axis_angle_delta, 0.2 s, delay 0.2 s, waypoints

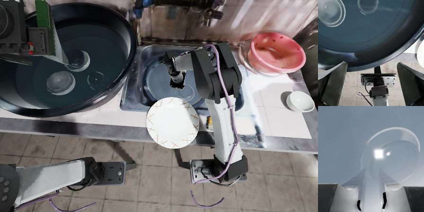R 435 -136 80, 24 -31 -92, -32 -92 23, 19. L 277 273 505, 46 -1 -89, -1 -100 1, 87. Camera 42 4 752, 39 -2 -92, -2 -100 2

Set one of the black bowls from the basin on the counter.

right position: 0.1 0.2 0.3; rotation: 0.79 -0.41 -0.46 0.6; gripper: 0.6
left position: 0.0 0.0 0.0
